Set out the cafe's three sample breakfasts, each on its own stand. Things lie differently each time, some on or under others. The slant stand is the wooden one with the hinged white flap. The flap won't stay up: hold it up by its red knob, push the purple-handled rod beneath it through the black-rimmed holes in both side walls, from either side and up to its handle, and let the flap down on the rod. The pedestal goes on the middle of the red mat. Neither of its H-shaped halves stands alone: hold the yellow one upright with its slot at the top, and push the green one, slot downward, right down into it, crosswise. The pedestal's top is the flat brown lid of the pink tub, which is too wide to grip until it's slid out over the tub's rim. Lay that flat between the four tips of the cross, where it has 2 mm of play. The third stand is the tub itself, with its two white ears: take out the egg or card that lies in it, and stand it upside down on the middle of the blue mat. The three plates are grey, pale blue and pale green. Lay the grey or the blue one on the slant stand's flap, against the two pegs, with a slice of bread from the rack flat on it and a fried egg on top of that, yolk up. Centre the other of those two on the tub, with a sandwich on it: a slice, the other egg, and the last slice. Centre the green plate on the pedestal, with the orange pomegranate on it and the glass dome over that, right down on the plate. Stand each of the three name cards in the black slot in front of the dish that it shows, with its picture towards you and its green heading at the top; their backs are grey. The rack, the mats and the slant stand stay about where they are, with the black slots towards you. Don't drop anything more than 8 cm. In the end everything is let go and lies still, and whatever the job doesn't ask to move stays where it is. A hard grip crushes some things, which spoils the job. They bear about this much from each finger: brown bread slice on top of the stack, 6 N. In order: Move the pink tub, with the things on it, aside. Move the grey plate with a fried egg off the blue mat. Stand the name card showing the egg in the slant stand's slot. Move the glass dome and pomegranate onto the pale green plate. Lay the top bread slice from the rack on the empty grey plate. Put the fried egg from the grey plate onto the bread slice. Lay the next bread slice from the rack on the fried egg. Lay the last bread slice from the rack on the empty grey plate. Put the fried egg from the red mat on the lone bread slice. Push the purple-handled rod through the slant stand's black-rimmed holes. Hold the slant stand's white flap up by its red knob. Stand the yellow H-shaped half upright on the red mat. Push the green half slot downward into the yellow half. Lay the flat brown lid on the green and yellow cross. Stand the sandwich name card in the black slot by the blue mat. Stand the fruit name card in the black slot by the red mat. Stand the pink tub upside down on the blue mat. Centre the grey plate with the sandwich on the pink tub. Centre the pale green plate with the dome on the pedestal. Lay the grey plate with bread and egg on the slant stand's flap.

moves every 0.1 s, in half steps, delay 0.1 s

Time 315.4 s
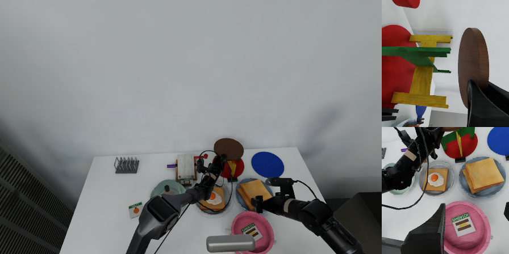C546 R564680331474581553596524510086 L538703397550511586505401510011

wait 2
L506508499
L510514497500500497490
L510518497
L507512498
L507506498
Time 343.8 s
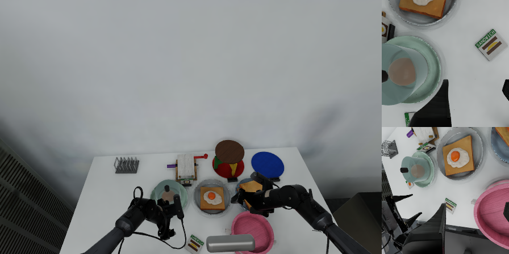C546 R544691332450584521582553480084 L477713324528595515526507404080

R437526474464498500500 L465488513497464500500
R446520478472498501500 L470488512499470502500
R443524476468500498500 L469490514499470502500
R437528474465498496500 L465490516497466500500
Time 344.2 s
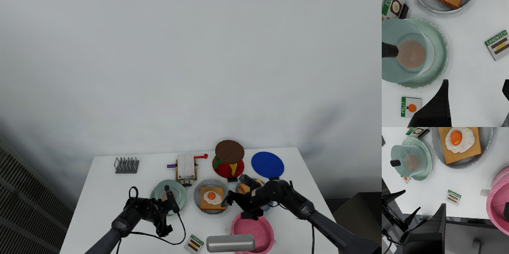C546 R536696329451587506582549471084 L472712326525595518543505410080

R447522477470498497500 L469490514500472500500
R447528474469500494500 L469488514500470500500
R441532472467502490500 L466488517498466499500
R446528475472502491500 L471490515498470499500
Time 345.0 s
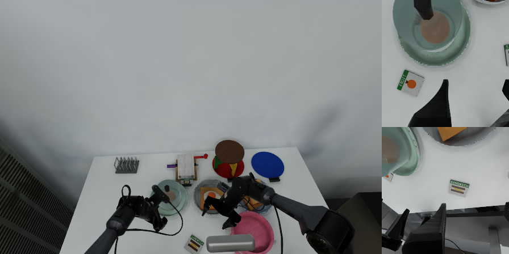C546 R518709324459589480585528455084 L463712329519596521572501431080

R447548471471504485500 L468494521497468500500
R449548471471504485500 L468494521497470500500
R454554471472504483500 L470498519496468502500
R457560471474504482500 L468498521496468502500
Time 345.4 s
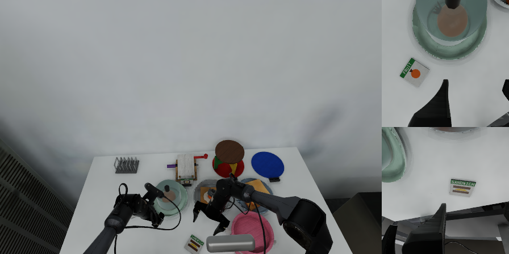C546 R510719321466589468585514449084 L458712332516596523583499444080

R458564472475502480500 L468498521496468502500
R473540476483502486500 L462500523494464501500
R486514482489500494500 L458502525493458499500
R494494488 L453506527492454501500
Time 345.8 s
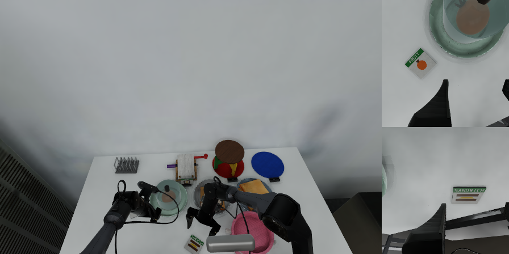C546 R505729319473587459584501446084 L453713334512597522592497462080

R495490491 L452508526492454501500
R496490489 L450510525489454501500
R499490489 L449512526489454501500
R497492490 L451518527489454501500
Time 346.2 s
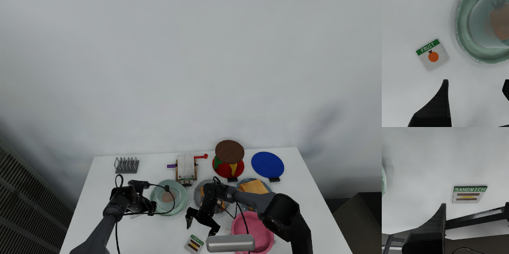C546 R504729318473587459584500446084 L446715337507598518599495488080

R498494493 L450522525488454503500
R498496496 L452528526486454502500
L456528524486460502500
L465522519490470503500
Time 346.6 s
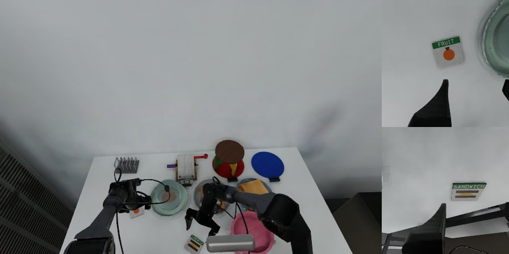C546 R504728317474587457585499447084 L439720341503599512599495514080

L473520515490478503500
L477518513492484504500
L480516512492486504500
L483512512495490503500
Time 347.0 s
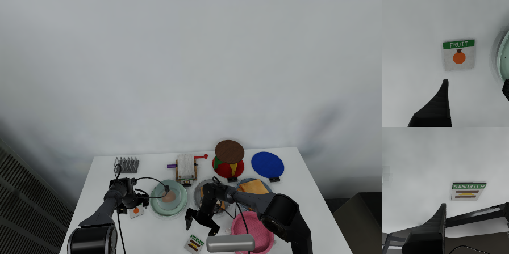C546 R504728317474587457585499447084 L435725342502600506596497528080

L483510512495490503500
L484510510495492503500
L484510510495492503500
L486510512496492502500
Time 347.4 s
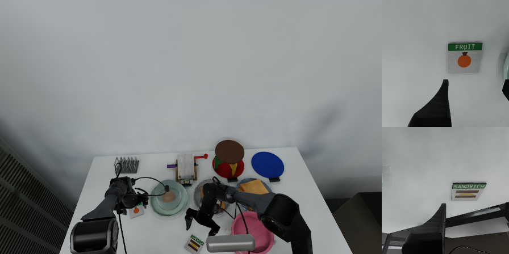C546 R504728317474587457585499447084 L434728343501600502594498533080

L488504509
L491498508
L494494508
L494494508
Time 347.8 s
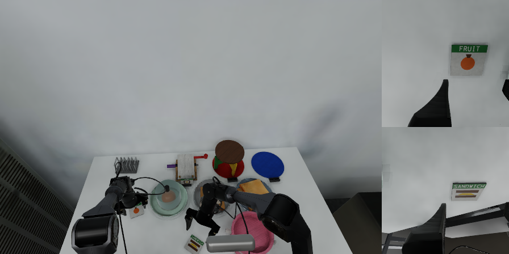C546 R504728317474587457585499447084 L433729343501600501593499536080

L494494508
L494494508
L495496503
L497498500
hold
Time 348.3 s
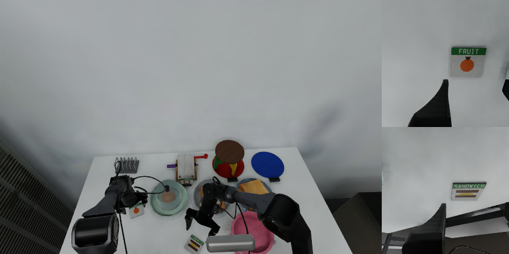C546 R504728317474587457585499447084 L432729344501600501593499536080

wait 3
R498518496
R496536492
R495534493
R495542493
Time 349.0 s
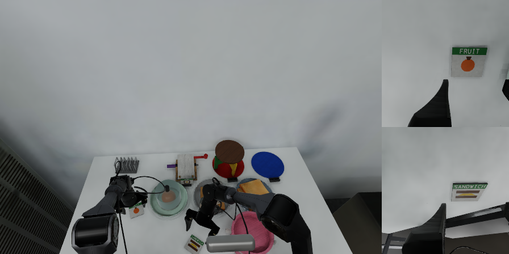C546 R503730316473586457584499446084 L432729344500600501593499536080

R498542493501498498500
R498542493
R498534496
R498530496
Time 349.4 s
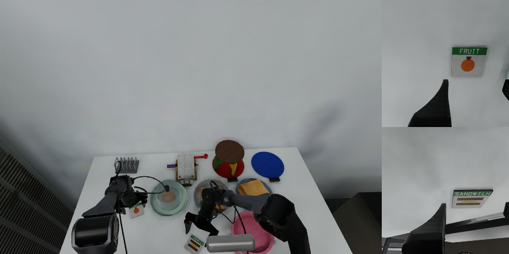C546 R503734315474587458584499446084 L432729344500600501593499536080

R498528496
R498528496
R500524497
R500524497
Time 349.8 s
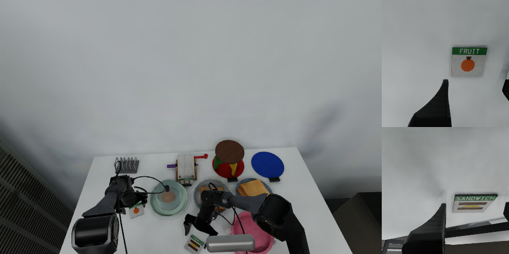C546 R502737315474587458584499446084 L432729344500600501593499536080

R501526496
R501526496
R502522497
R501516498
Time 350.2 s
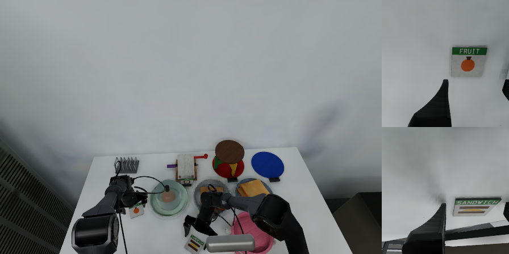C546 R502739314474587458584499446084 L432729344500600501593499536080

R503514500
R503514500
R503514500
R503512500
R503512500
R503512500
R504510498
R504510498
R504510498
R504510498
R504510498
R504510498
R504510498
R504510498501500498460
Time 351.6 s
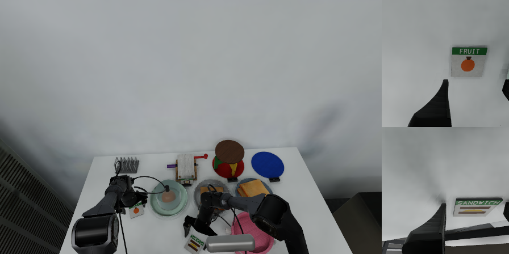C546 R502739314473587458585500447084 L432729344500600501593499536080

R504510498501500498460
R504510501501500498460
R503510502501500498460
R503510502501500498460
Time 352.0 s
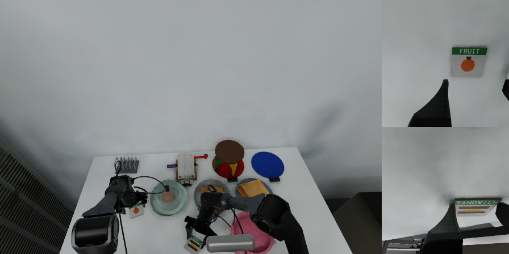C546 R501739313473586457585500447061 L432729344500600501593499536080

R503510502501500498460
R504496501
R506486502
R506458502
R504432501
R503436502
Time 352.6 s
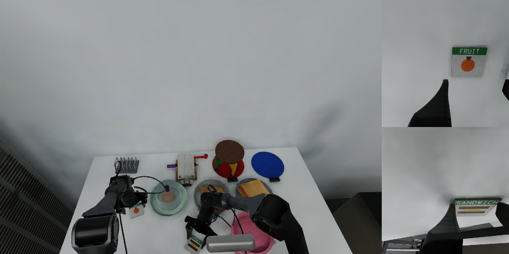C546 R502738313474587457585499447061 L432729344500600501593499536080

R498446503
R495460503
R495466503
R495466503
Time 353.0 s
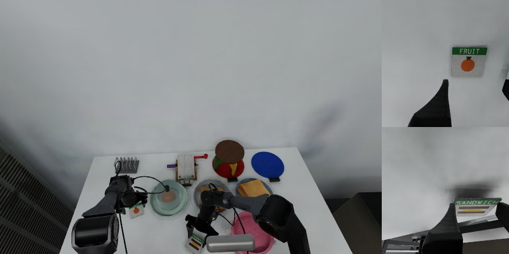C546 R503735313475587457585498447061 L432729344500600501593499536080

R495466503
R495474503
R496484502
R500494500
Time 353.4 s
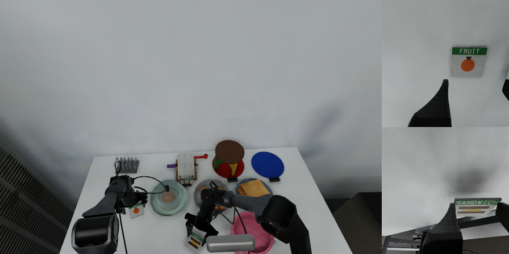C546 R502732314474587458585499447061 L432729344500600501593499536080

hold
hold
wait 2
R513468513515500507490
R527434524530498513490
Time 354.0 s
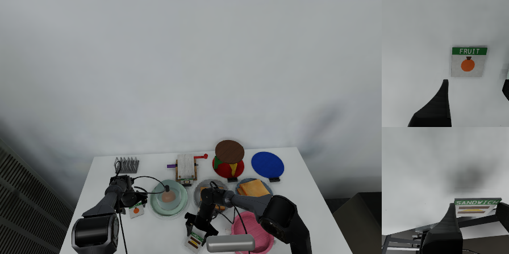C546 R502730314473587458585500447061 L432729344500600501593499536080

R539420535542498518490
R545426543545498517490
R551440548546500516490
R556450552547500514490
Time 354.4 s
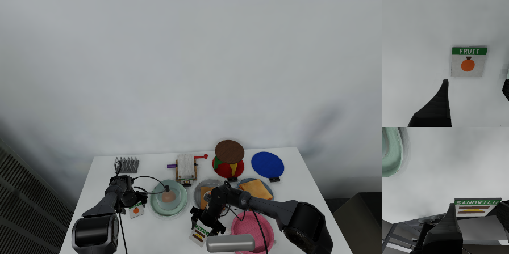C546 R508717317466591476585518450061 L432729344500600501593499536080

R559454554549498513490
R559458554550498511490
R563462556551498507490
R563466559552500505490
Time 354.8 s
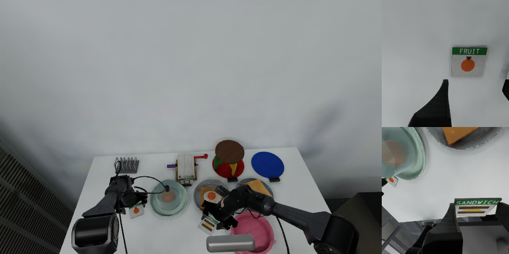C546 R517708324460592499583536458061 L432729344500600501593499536080

R566470562552500502490
R569470561552498502490
R570472563551498499490
R570474563551498497490
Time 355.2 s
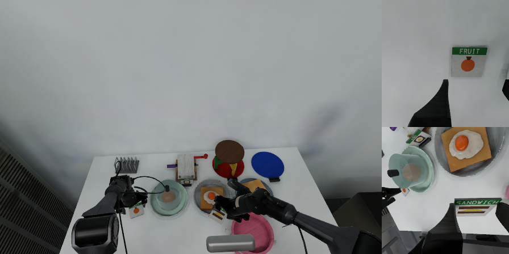C546 R528702332458588523583547470061 L432729344500600501593499536080

R548484545537500498490
R550486547535500494490
R557486550539500492490
R548488543533500493490
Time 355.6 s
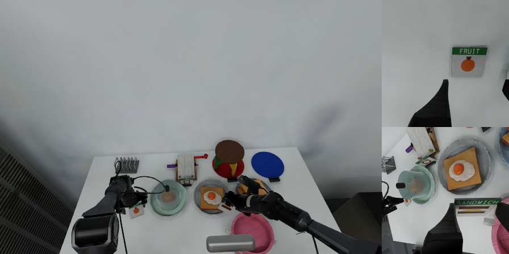C546 R538699339460582541584551480061 L432729344500600501593499536080

R553488546536500490490
R559488551537502488490
R551490545531500489490
R554490547532500485490
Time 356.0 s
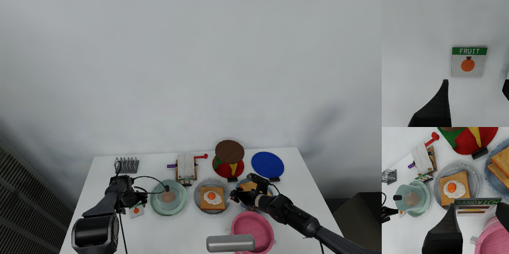C546 R547698346465576555586549488061 L432729344500600501593499536080

R562492551534500483490
R557492547531502483490
R560494550529500482490
R563496552527500478490
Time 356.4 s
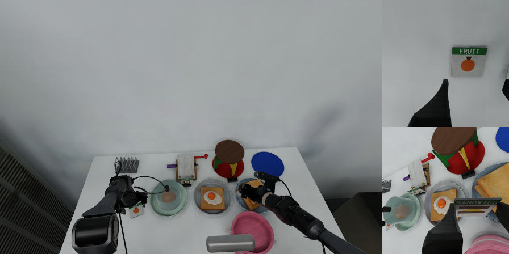C546 R556697352472570566590542493061 L432729344500600501593499536080

R565500550526500477490
R566506552524500476490
R568512553521500473490
R569516554518498474490
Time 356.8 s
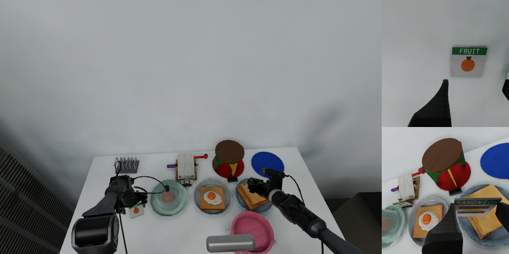C546 R567697360482563575595532496061 L432729344500600501593499536080

R569520554515498474490
R569524554513496474490
R569526551511494473490
R569532551507492475490
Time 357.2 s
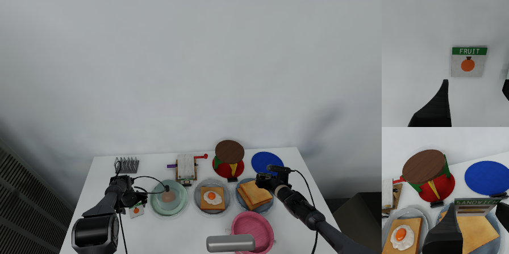C546 R580700368491560580598519497061 L432729344500600501593499536080

R566532552506492477490
R564532555506490479490
R540518539505492487490
R539524538504490488490
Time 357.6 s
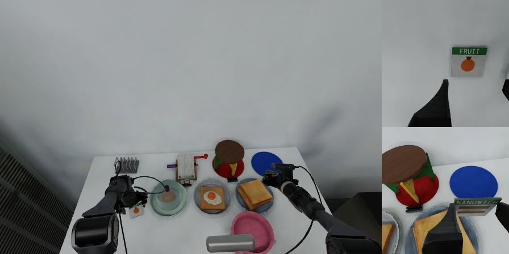C546 R591706375496560580600507499061 L432729344500600501593499536080

R543536539501490488490
R550544544500490490490
R537534534501492493490
R526530528501492496490
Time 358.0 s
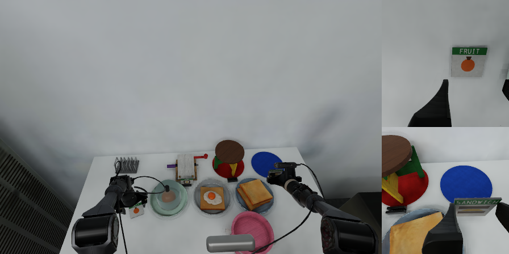C546 R598712380497561579600501503061 L432729344500600501593499536080

R520530523500492497490
R520532520500494497490
R516528518
R513522515501494498490
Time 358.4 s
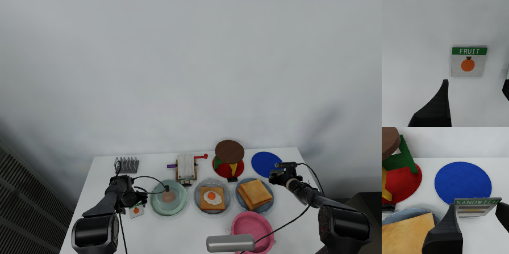C546 R602718383496563577600499506061 L432729344500600501593499536080

R512516514
R512512514
R509512515502496501490
R510514513
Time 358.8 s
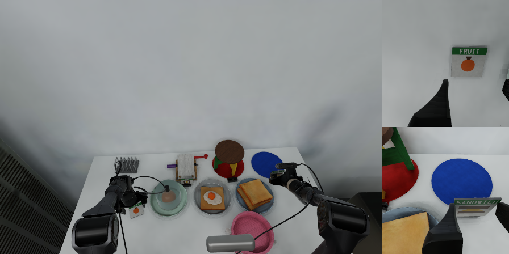C546 R603721384496564577600498507061 L432729344500600501593499536080

R509514512
R505508509
R504504508
R504498508
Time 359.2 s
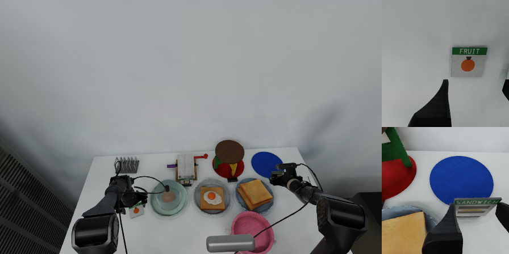C546 R604723385495565576600498508061 L432729344500600501593499536080

R502498507
R502498507
R502498507
R502500507
R502500504
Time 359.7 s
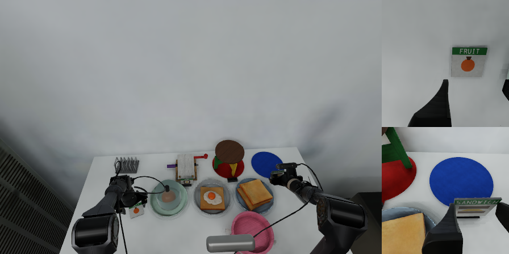C546 R604723386494564577600498509061 L432729344500600501593499536080

hold
hold
hold
R498506499494502501490
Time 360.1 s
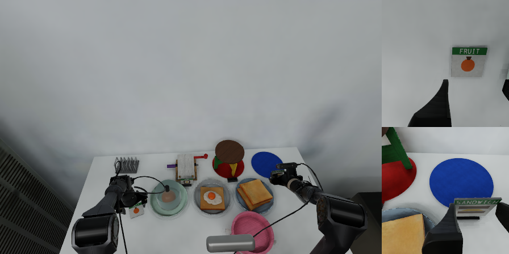C546 R605723386494563577600498509061 L432729344500600501593499536080

R497512500493502499490
R500516500490502500490
R500522497488502499490
R497520498490500500490
R495516496493500499490
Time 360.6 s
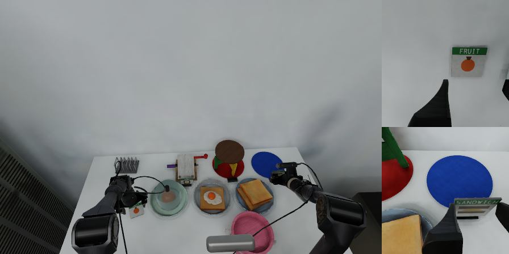C546 R606725387495566575600499507061 L432729344500600501593499536080

R495512496
R495512496
R494510498498500499490
R494508501
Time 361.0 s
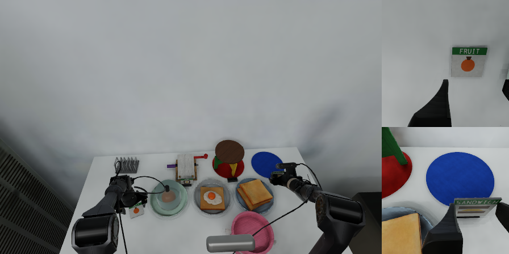C546 R606726386495567574600499507061 L432729344500600501593499536080

R494510501502500501490
R493510499
R493510499502498501490
R493508499
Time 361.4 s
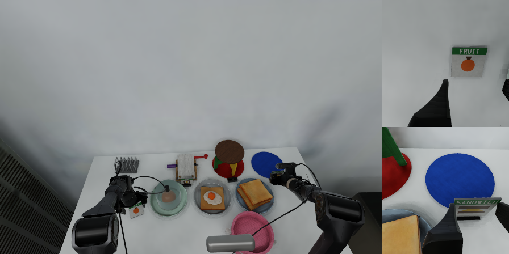C546 R606727387495566575600498507061 L432729344500600501593499536080

R495508493512500501490
R499508489520502503490
R498508486528500504490
R501506486530502503490
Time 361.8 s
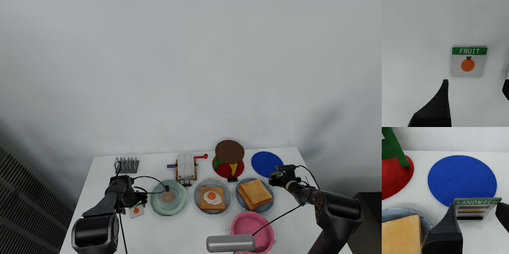C546 R605728387494560580600499508061 L432729344500600501593499536080

R500508490522502502490
R501510493510502500490
R499508494
R499506494
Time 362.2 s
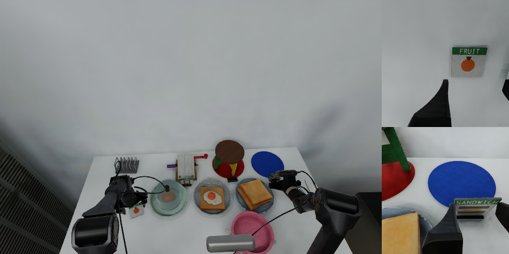C546 R605729386494551586600499508061 L432729344500600501593499536080

R499504494
R498504493
R498504493
R498504493
R498504493
R498504496
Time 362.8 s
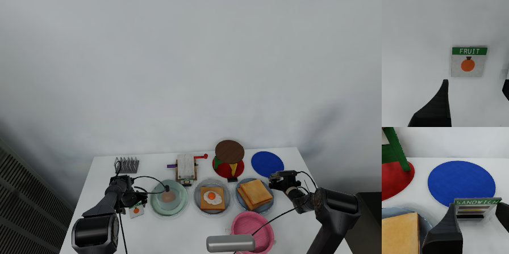C546 R605729386494551586600499507061 L432729344500600501593499536080

R498504496
R500504497
R500504497
R500504497
R500504497
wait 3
R498502499500498500514
R498502499500498500510
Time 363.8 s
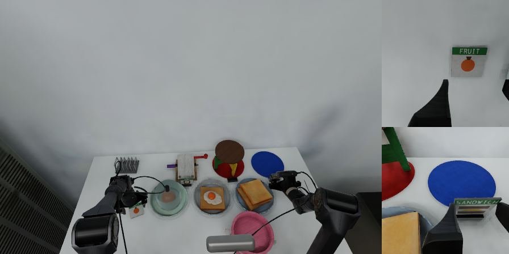C546 R605729386494550586600499507061 L432729344500600501593499536080

R500502500500500500508
hold
R502496504
R499496504
